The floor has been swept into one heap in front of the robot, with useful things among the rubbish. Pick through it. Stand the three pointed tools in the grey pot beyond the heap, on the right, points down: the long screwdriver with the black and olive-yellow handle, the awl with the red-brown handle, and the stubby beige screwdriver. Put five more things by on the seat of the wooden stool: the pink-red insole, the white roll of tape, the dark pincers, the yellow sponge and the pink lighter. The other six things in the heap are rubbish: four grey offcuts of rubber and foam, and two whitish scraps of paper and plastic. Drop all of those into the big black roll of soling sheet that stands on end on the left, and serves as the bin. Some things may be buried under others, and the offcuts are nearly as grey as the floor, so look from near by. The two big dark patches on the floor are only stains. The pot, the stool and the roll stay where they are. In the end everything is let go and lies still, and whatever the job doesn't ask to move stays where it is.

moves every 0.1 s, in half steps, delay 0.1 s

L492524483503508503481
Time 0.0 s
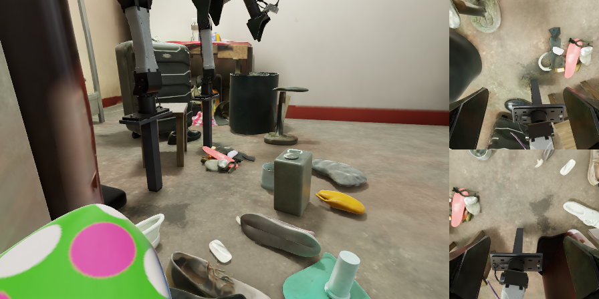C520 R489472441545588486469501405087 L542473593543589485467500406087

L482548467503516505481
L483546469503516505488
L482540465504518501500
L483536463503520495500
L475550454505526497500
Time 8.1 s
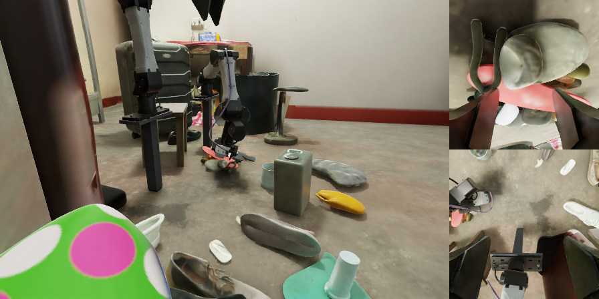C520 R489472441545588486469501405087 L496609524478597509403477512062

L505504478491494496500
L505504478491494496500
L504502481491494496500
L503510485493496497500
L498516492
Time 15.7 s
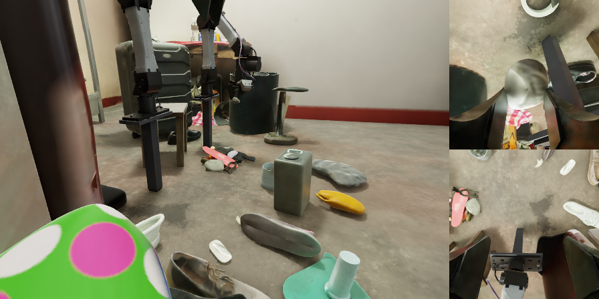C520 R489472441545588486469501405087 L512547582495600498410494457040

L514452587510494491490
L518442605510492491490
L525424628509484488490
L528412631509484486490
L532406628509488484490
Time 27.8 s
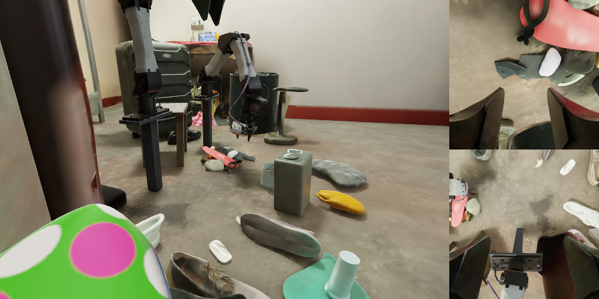C520 R489472441545588486469501405087 L520589531483598506407482531050

L478522503505512505500
L478520503505510505500
L479520505505510505500
L478522509505510505500
L476520512505510505500
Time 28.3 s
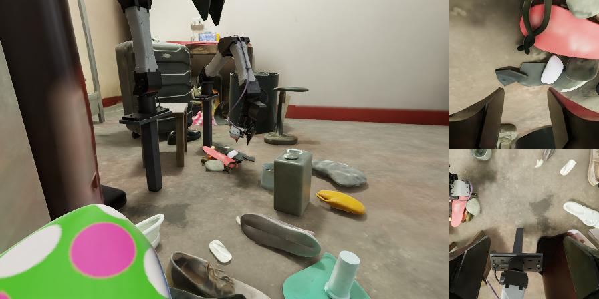C520 R489472441545588486469501405087 L519593529483598506407482533050

L478516511505510505500
L480510511505510505500
L480506511505510505500
L482504512507510505500
L480504513507510505500
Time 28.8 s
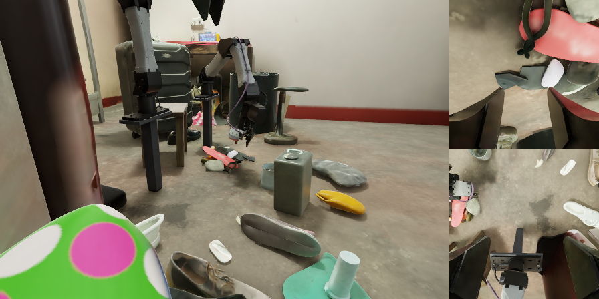C520 R489472441545588486469501405087 L518595529483598506407482534050

L481504515507508505500
L482502519507508505500
L486502520507504505500
L488500519507502505500
L490500521507500505500
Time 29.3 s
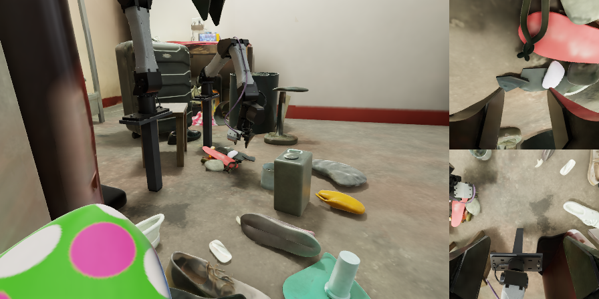C520 R489472441545588486469501405087 L517595528483598507409482537050

L490500519507500505500
L491500516505500503500
L494502512
L495500507
hold
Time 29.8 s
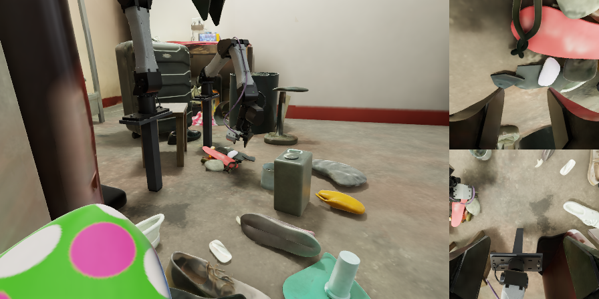C520 R489472441545588486469501405087 L516595530482598510409479537050

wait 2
L498526500500508500500
L495552503500516500500
L491572504500526500500
L494580493495532497500
L505572478490526492500
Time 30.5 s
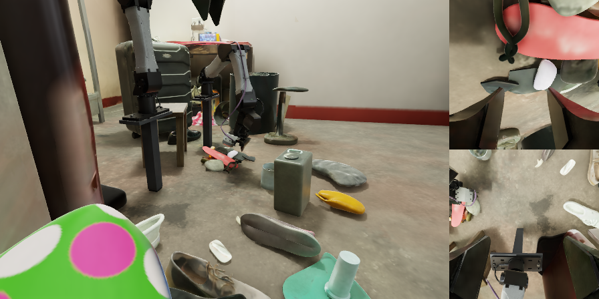C520 R489472441545588486469501405087 L512603535478596516413473542050

L515564468486518491500
L522552462485510489500
L526546459485506487500
L526528459485504487500
L526516459487504489500
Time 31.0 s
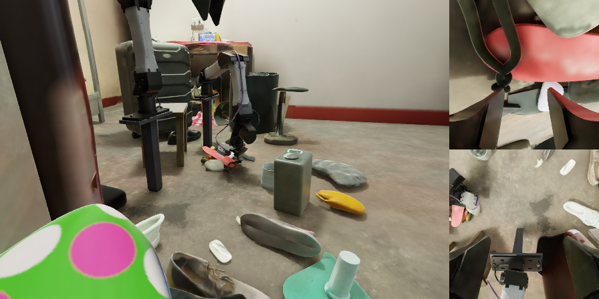C520 R489472441545588486469501405087 L509614537478596518418472549050

L526506461487502489500
L524504462487502489500
L523504466490502490500
L521504468490502490500
L518508473492502492500
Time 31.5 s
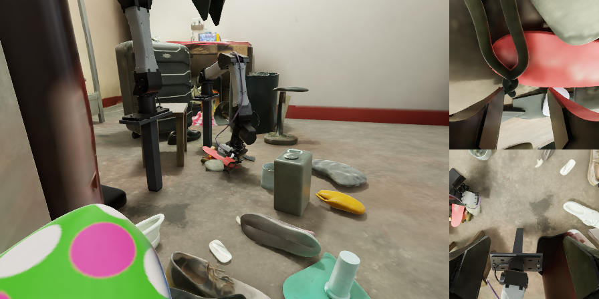C520 R489472441545588486469501405087 L510615535479597515417474550050

L512514483494502493500
L506518492
L500520502
L500520502
L502520500
